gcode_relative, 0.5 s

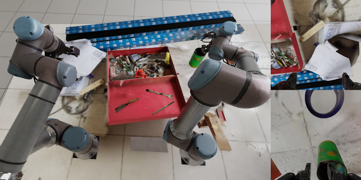R 626 -450 196, 32 -10 -94, 20 98 -4, 36. L 371 388 410, 46 2 -89, -1 100 2, 88. Camera -168 24 1023, 50 2 -87, 5 -100 1

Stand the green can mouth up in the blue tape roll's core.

T1 G91 G1 X3.5 Y-0.5 Z-4.0 A0.0 B-1.8 C-4.0 S35.4
